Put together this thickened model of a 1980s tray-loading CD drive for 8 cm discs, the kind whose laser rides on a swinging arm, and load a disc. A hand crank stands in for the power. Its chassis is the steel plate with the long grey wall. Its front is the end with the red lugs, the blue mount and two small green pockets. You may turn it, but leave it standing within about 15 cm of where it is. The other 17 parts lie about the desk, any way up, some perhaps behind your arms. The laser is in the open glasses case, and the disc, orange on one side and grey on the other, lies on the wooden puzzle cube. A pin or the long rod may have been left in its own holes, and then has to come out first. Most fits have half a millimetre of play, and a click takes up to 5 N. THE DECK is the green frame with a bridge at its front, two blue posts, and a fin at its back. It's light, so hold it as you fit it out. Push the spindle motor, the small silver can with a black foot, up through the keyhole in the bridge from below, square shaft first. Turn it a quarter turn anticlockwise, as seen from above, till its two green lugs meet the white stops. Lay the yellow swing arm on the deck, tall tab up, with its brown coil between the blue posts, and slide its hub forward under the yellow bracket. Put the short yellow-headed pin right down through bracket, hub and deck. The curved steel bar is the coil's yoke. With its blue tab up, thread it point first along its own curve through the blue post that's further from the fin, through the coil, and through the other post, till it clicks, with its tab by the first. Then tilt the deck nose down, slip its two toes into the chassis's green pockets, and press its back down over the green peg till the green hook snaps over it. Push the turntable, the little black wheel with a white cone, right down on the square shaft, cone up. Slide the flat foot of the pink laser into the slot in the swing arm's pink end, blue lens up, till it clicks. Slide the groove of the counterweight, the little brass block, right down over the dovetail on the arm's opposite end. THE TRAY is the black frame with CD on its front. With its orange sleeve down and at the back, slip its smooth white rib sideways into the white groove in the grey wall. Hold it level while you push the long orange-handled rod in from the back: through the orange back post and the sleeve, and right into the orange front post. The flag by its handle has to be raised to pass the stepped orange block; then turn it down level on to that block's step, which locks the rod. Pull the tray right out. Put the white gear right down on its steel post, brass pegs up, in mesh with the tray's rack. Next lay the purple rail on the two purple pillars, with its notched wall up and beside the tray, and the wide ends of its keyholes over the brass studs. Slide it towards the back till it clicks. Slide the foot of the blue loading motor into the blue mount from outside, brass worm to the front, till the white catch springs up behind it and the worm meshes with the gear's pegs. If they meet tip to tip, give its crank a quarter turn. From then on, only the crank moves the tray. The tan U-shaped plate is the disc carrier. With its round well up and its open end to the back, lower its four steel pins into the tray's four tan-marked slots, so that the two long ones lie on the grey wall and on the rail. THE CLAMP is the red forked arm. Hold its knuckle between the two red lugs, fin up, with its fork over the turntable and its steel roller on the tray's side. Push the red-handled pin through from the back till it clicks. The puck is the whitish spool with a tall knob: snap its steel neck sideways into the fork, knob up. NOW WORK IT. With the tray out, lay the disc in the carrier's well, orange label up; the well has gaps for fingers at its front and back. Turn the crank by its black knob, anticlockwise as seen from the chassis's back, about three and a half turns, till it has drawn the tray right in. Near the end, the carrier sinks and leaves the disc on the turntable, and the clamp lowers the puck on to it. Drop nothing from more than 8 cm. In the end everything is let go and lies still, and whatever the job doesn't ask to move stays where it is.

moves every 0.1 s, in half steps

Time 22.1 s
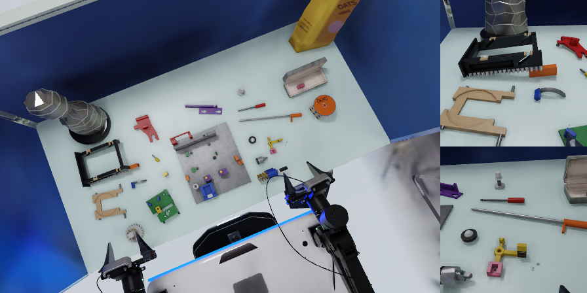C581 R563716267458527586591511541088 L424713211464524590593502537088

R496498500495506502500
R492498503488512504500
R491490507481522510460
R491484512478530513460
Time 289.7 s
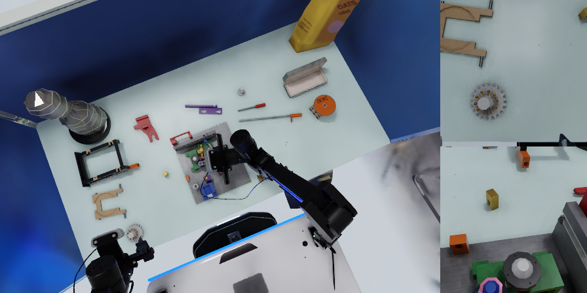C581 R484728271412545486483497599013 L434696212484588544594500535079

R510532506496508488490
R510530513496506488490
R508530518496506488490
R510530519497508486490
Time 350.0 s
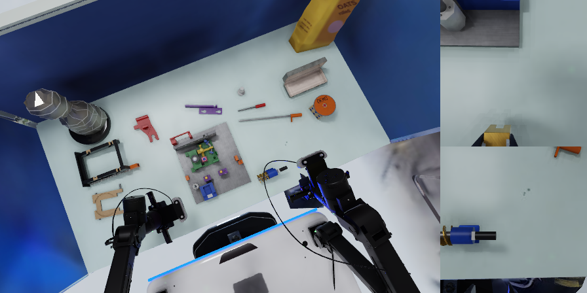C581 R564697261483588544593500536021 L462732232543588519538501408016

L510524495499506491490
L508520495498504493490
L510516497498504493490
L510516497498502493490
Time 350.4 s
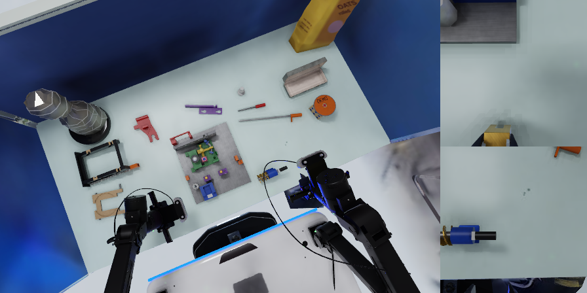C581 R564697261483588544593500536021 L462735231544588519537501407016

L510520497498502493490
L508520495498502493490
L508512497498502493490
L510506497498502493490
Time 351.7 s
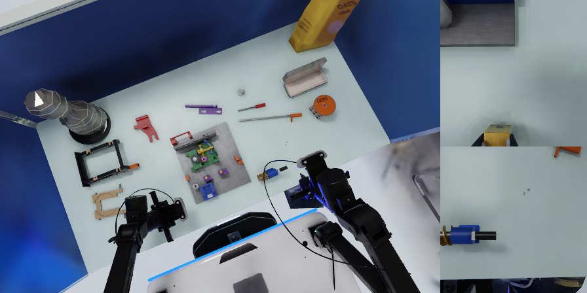C581 R564697261483588544593500536021 L463737232547586519536501407016

L500504496
L500504496497500501514
L499504497497500501511
L499502497497500501508
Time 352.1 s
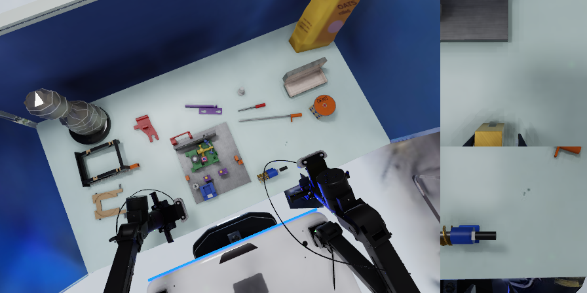C581 R564697261483588544593500536021 L463738230547587517536498407026

L500494504
L500494506
L500494506
L496486505
L493480502
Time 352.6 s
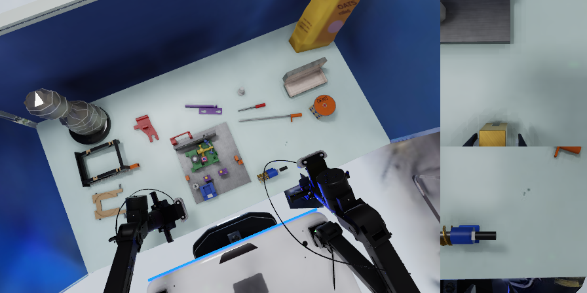C581 R564697261483588544593500536021 L463738231547587517536499407026

L484464496503500499500
L476454491
L475448488
L478452485
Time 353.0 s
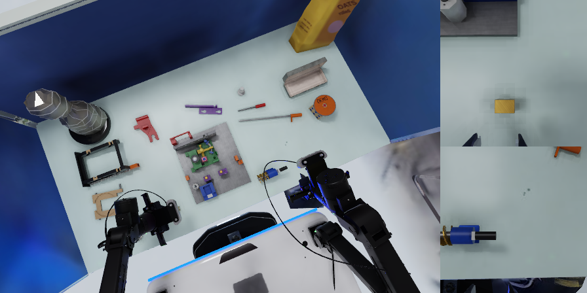C581 R564697261483588544593500536021 L458729230546587519536501407026

L490472487
L498488493
L503498497
L504498500
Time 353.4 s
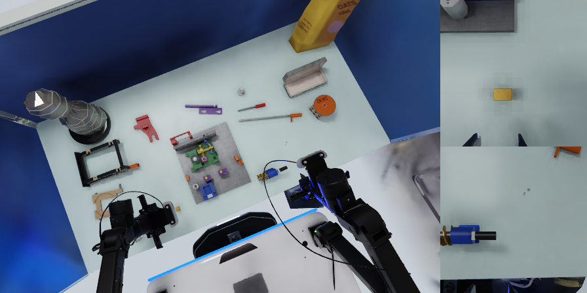C581 R564697261483588544593500536021 L456726229546587518536501407026

L504498501
L504498501
hold
hold
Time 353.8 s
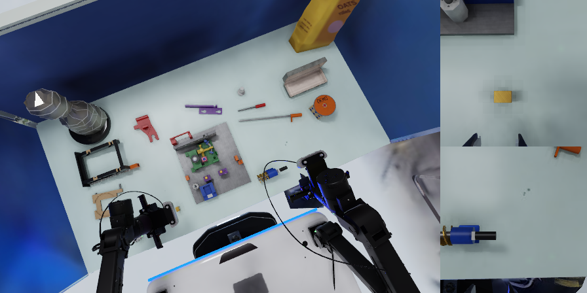C581 R564697261483588544593500536021 L457726229547586519536501407026

hold
hold
R483506495499492502508 L495494496500492500500
R463512490499482502508 L492488493500482500500
R441518486499472502505 L487482490500472500500
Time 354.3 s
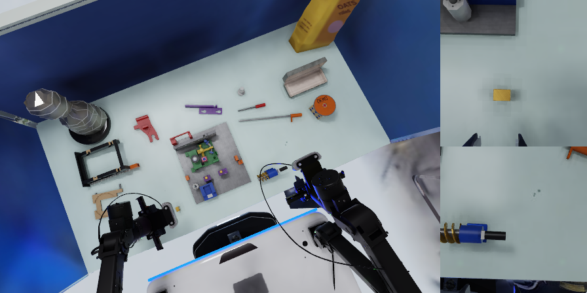C581 R559698259480588542590500543029 L456724228546586522541501409026

R429520483499468502500 L483480489497466501500
R441516486501474503500 L482484491497470501500
R441516486501474503500 L480486490497468501500
R433518485502470501500 L479486488497466503500
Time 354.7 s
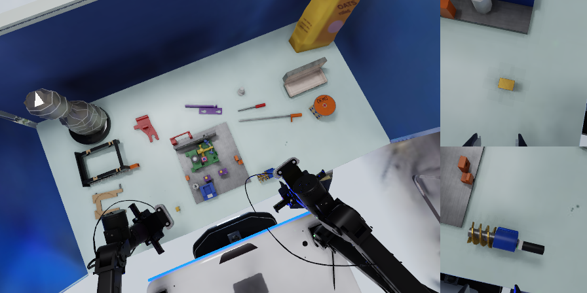C581 R550701257473588538582501557029 L454721226543586528555500417026

R439518485502472501500 L482486491499470504500
R439518485501472503500 L480486492499470504500
R434518483501468503500 L478484489497466503500
R439516485501472503500 L480486492497468501500
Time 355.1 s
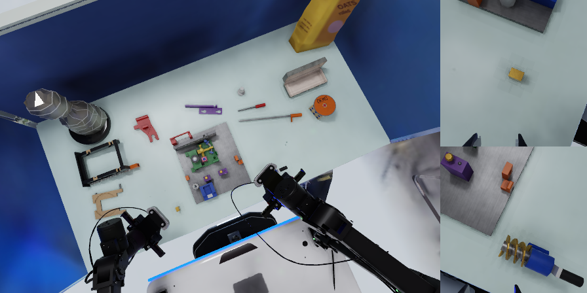C581 R537706253465588531568501573029 L451717224536586536571500430026

R439516485501472503500 L481486488497468501500
R434518483501468503500 L479484488497466503500
R440516483501472503500 L480486490497470503500
R437516484501470503500 L479486488497468503500
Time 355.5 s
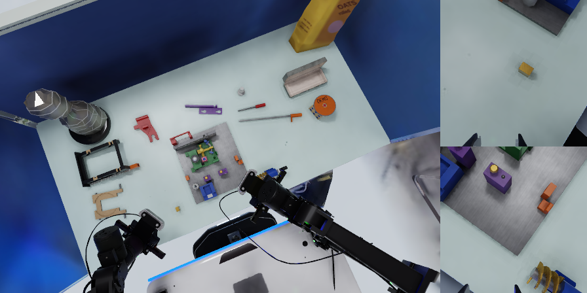C581 R526710250460588525554501584029 L449714223529586541583499444026

R432516482501468503500 L477484487497464501500
R437512484500470504500 L479486488497468501500
R436510483502470505500 L478488489497468503500
R430514481502468505500 L477486487497466503500
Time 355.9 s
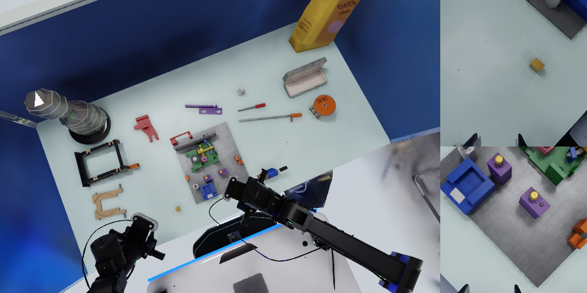C581 R515714247456588517538501592029 L446710220521587545592499460026

R438512482500470504500 L478486489497468503500
R436510483500470504500 L478484489497468501500
R430512481501466503500 L478480489499464502500
R439512480501470503500 L480480492499468504500
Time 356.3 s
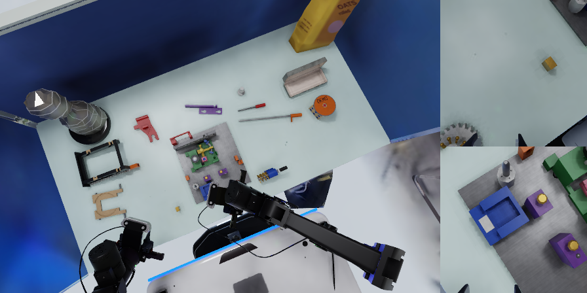C581 R503718244454588508520501598029 L443707218513587547598498478026

R439512480500470504500 L478482491499468504500
R431514479500466504500 L477480489499466504500
R439512480500470504500 L478482489499468504500
R440512479500468504500 L478482491499468504500
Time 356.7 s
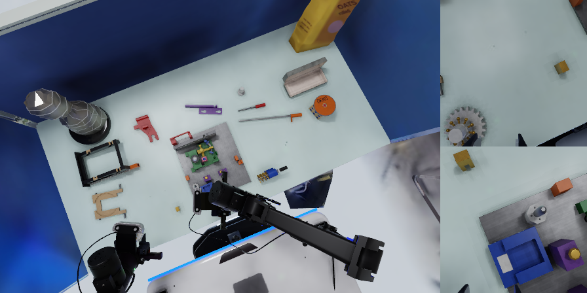C581 R493721242453588501504501600029 L441704216505588548600498493026

R431514478499466504500 L477480489499464502500
R440514479499470504500 L478480489501468503500
R446512479499470502500 L478482489499470504500
R447508482499472502500 L478484491499470504500
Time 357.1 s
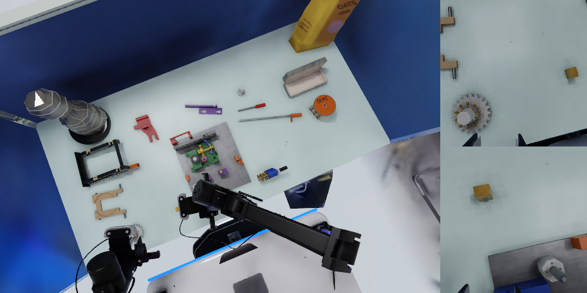C581 R481724239452588491484501599029 L438700214496588547599498513026

R452510479499474502500 L480484492499472504500
R464510482499478502500 L483486493500476504500
R472506485497482501500 L485488494500480504500
R475504486497484501500 L484490496500484504500
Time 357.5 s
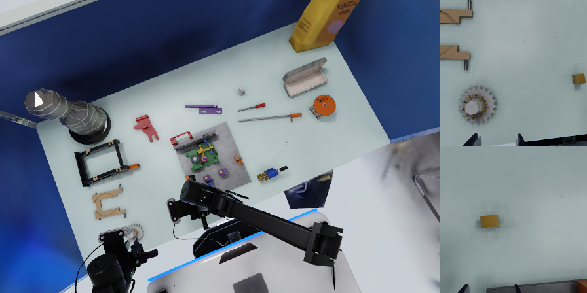C581 R474727237453587486473501596029 L437698213490589545597498525026

R482502486497488501500 L484490496500486504500
R484502487497488501500 L486492497500488504500
R485500490497490501500 L486494499500488504500
R485502490497490501500 L487492499500488504500
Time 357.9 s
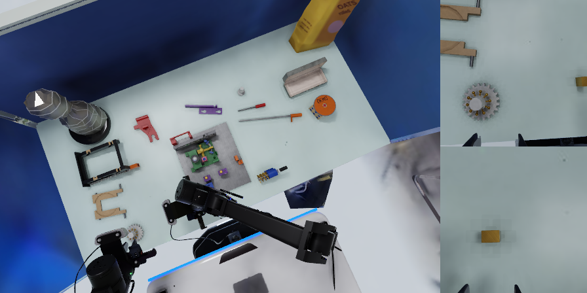C581 R471728236454587483468501595029 L436697212488589545595498530026

R485502488497490501500 L487492499500488504500
R487500489497490501500 L488494498500490504500
R493498491497494501500 L487496499500492504500
R498496493 L489496500500494504500
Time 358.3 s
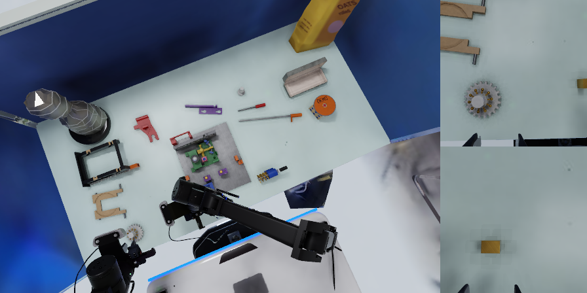C581 R469729235455587482464501593029 L435697212487589544594497533026

R498496493 L489496502502496505500
R498496493 L489498500500496504500
R500496494 L491498501500496504500
R500496494 L493498502
